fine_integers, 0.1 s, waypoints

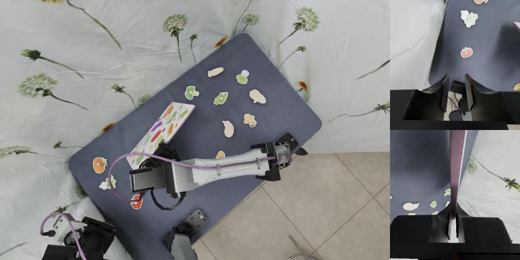R 306 85 232, 51 6 -86, 84 17 51, 7. L 210 390 238, 39 14 -91, 34 -94 0, 33. Camera 211 25 964, 9 -7 -99, -63 -78 0
30606,8522,23164,17336,20985,5405,659,21042,39002,23763,-29536,-5139,-6445,3267

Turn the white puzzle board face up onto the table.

31796,9102,18923,18702,18128,4645,0,21000,38971,23745,-29490,-5071,-6550,3374
